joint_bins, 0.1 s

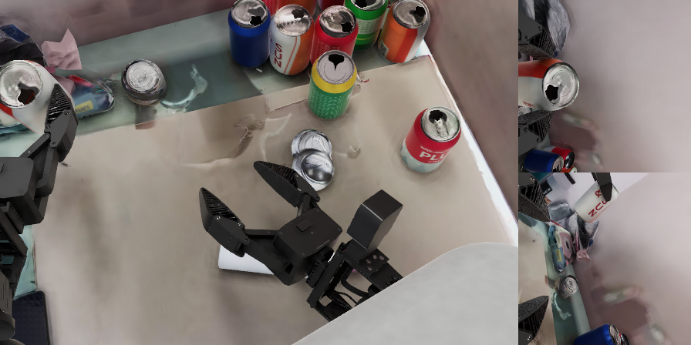R joints 23 -7 22 -111 -25 2 5, 418 3 158, 87 46 -14, 34 -80 -50, 92. L joints 8 9 3 -132 8 45 -12, 535 198 264, 94 -25 -25, -26 -97 0, 62. Camera 147 35 885, 33 -9 -94, -27 -96 0

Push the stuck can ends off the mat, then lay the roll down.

133 126 119 124 147 133 148 255 128 128 128 128 128 128 128 58
